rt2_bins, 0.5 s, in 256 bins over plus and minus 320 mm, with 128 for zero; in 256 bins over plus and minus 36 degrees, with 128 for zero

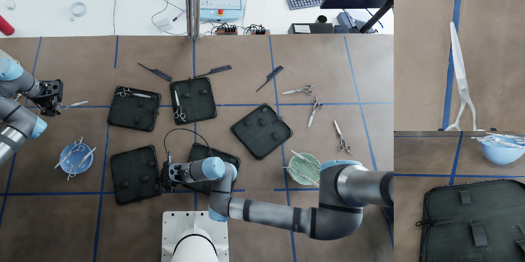R 252 156 20, -5 76 -65, 100 5 -1, 0. L 576 602 64, 0 0 -100, -100 -8 0, 56. Camera 149 1 1041, 29 -1 -96, -3 -100 1

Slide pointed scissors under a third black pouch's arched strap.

0 128 128 128 128 128 128 255 128 128 130 128 128 128 114
